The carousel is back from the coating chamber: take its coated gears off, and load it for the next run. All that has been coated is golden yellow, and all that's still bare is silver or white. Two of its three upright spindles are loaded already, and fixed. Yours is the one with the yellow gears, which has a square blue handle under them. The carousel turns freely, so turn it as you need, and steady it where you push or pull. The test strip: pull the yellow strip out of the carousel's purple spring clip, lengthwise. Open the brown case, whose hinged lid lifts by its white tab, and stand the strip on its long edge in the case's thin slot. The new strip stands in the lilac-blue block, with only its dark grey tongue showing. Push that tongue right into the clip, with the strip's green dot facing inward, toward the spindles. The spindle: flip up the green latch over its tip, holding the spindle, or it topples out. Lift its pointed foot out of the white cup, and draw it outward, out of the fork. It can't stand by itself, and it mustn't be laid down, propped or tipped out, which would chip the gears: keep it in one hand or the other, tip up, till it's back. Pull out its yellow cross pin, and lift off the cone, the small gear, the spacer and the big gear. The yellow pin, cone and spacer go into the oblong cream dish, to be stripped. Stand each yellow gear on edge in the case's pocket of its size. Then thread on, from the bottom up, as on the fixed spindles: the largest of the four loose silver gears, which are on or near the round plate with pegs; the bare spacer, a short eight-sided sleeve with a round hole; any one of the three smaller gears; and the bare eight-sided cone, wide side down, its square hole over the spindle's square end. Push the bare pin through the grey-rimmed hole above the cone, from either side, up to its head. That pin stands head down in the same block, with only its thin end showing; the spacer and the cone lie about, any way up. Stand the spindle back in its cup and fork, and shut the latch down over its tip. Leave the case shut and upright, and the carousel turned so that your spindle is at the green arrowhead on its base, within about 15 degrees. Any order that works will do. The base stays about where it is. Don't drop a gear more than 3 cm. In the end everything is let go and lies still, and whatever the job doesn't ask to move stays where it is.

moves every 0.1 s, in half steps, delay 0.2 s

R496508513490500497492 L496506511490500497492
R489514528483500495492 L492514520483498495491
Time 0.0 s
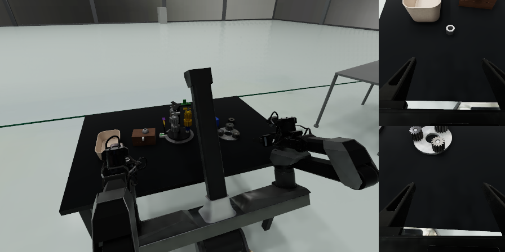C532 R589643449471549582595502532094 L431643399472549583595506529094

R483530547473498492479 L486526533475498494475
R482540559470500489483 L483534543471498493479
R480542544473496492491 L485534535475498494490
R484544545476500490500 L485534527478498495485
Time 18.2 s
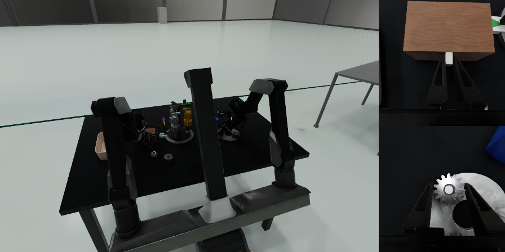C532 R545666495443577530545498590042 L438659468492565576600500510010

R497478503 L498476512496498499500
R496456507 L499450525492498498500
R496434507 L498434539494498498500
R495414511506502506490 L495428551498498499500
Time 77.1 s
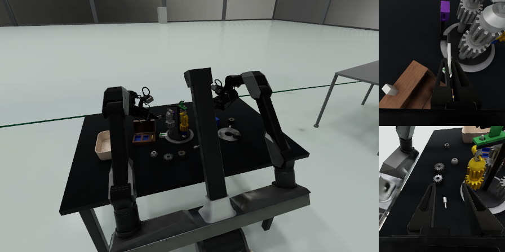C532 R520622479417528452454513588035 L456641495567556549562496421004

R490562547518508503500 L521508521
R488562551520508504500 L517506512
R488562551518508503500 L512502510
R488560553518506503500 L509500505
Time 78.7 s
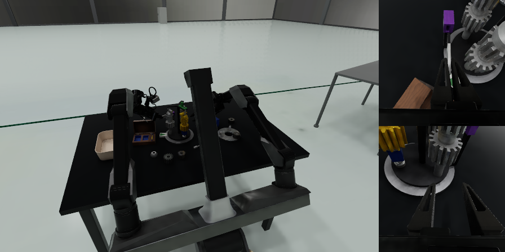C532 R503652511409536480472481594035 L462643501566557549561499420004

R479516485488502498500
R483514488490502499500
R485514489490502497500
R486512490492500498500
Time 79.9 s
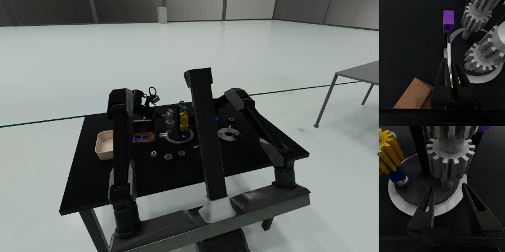C532 R494656505409535477475499597035 L462643501566557549561499420004

R499502497
R499504497
R499502497
R499504497
R499504497
R499504497
R499502497
R499502497
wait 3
R489504496
R481506494502498501500
R479508494
R482506499
R484504499
R487502500501500503500
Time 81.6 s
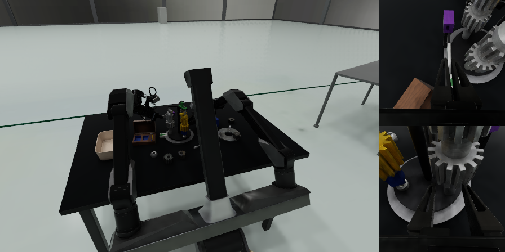C532 R491658504409534476474500597035 L462643501566557549561499420004

R487504500
R487504500
R488504498
R494502500502500501464
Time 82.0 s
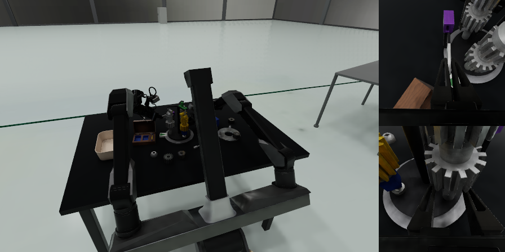C532 R489659503409534476474499597035 L462643501566557549561499420004

R499500502502500501464
R500498500502498501479
R500498500500498500480
R500498500500500500480
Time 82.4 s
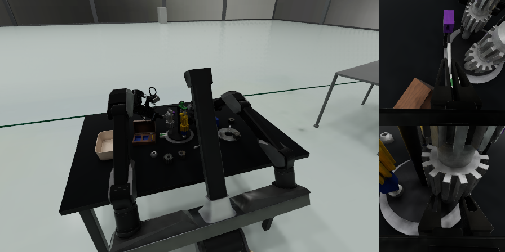C532 R487659504409534476474498597020 L462643501566557549561499420004

hold
hold
hold
hold
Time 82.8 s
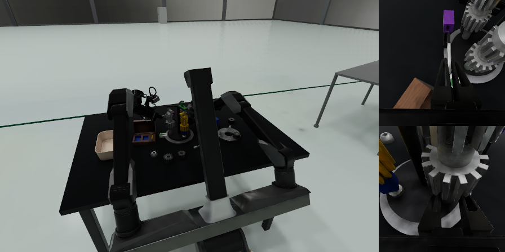C532 R487659504409534476474499597020 L462643501566557549561499420004

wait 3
L503500503501498503497
L506500506503494505497
L511500505
L511502504
L509500505
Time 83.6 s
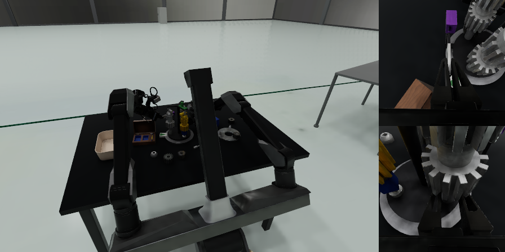C532 R487659504409534476474499597020 L462644502563558551562501422004

L509502505
L510500507
L512500510
L512502510
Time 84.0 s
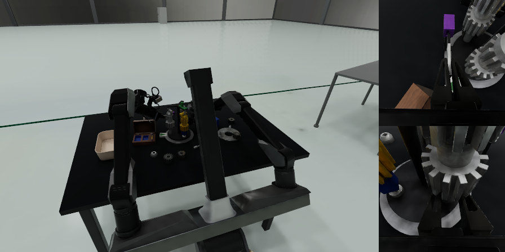C532 R487659504409534476474499597020 L464644502563558551563501422004

L512502510
L508502507
L508502509
L512502508
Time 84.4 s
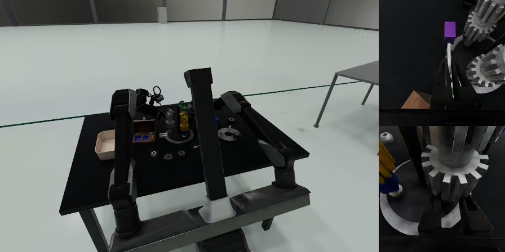C532 R487659504409534476474499597020 L466643504563558552563502422004

L512502508
L512502508
L514502509
L512502508
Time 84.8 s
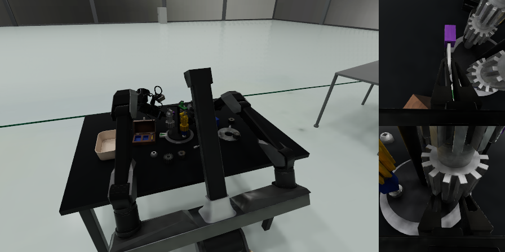C532 R487659504409534476474499597020 L468644505563558552563501422004

L505502504
L500500500
L496500499
L496498501
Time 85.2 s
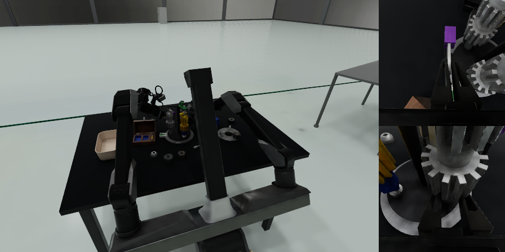C532 R488659504409534476474499597020 L468643506562559551563501422004

L496498501
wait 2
L500500500503500499521
L500500500503500499521
L499500497500500500514
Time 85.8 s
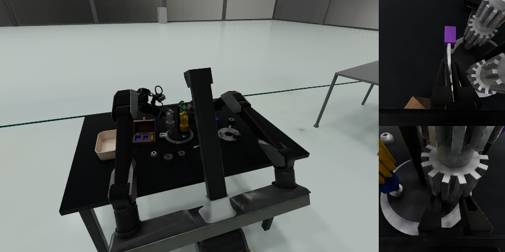C532 R488659504409534476474499597020 L468644506563558552563501422006

hold
hold
hold
L480482483
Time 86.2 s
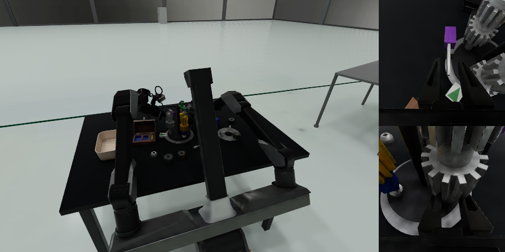C532 R488659504409534476474499597020 L468644506563558552563502422023

L462466467498500499500
L466468475
L468462475502500501507
L464456466503502499507
L456452459
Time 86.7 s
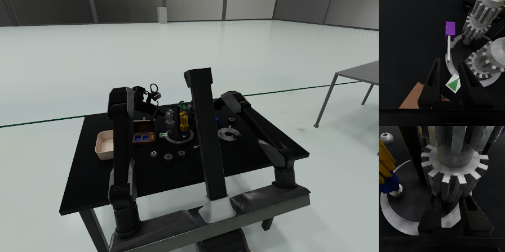C532 R488659504409534476474499597020 L463638502563557552563501422024

L481444454508498496500
L510446449511500493500
L522450442509502492500
L534452444508502494500
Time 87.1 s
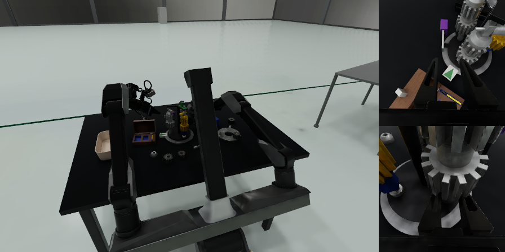C532 R488659504409534476474499597020 L458631494565555553562501422029

L544458445508500494500
L549462444508500494500
L558476453508502494500
L563486465508502494500
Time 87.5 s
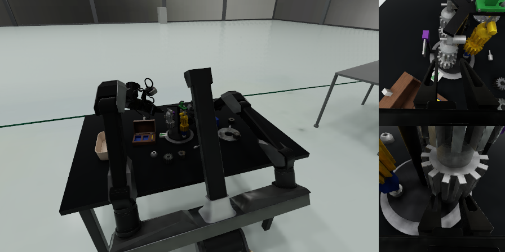C532 R488659504409534476474499597020 L465623483568549555562502422029

L559496472506502495500
L544502478
L535506488501502496500
L531506495
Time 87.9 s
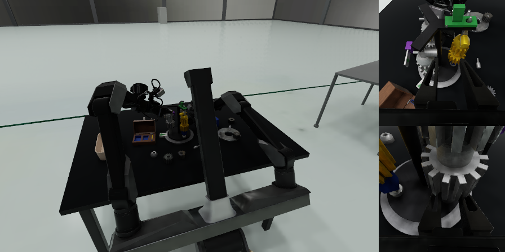C532 R488659504409534476474499597020 L476621477569545557562504421029

L528512496
L524512497
L521514498
L517512499
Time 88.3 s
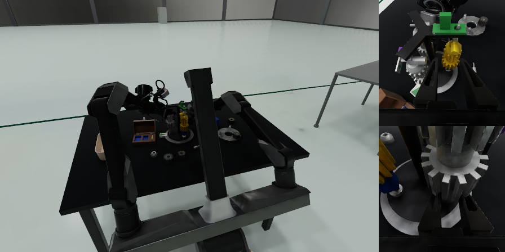C532 R488659504409534476474499597020 L482621476570543557562504421029

L517512499
L517512499
L517512499
L511508499
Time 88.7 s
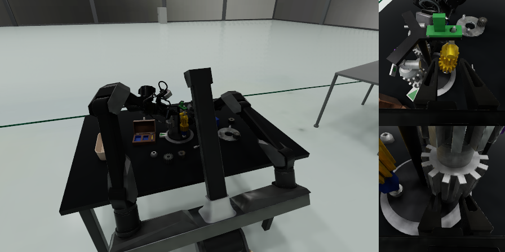C532 R488659504409534476474499597020 L485622476570543557562504421029

L504506499
L503506499
L503506499
L502504501
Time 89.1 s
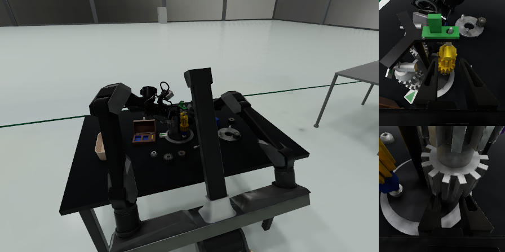C532 R488659504409534476474499597020 L486623476570543557561504421029

hold
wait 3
L506506508503506499500
L512508516503514499500
L521514525502510501500
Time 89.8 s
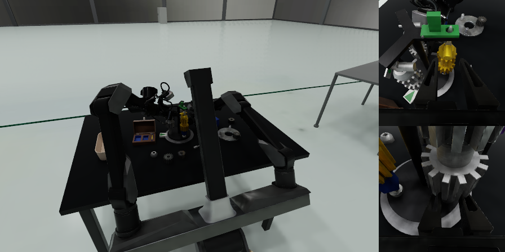C532 R488659504409534476474499597020 L487624476571543556560503420029

L527518529
L520514517500500500471
L511508505500502500471
L501500503500500500485
